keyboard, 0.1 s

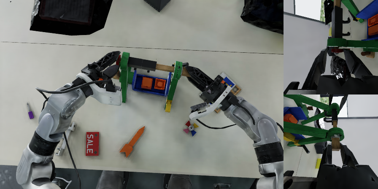R 119 643 219, -75 1 66, 0 -100 0, 18. L -61 641 244, 64 31 70, -6 93 -35, 40. Camera 834, 0 97 24, 100 0 0

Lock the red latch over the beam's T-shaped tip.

R> x18 L> d1 z2
